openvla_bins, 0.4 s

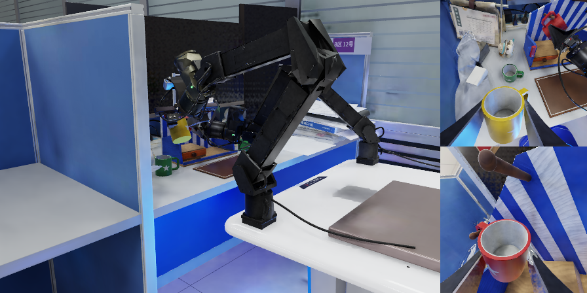R -114 -77 1278, -91 -20 36, 28 35 90, 52. L -113 -59 999, -40 46 79, 85 -13 51, 52. Camera 365, 0 -97 -25

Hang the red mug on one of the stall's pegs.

128 130 129 128 128 127 121 128 128 128 128 128 128 113
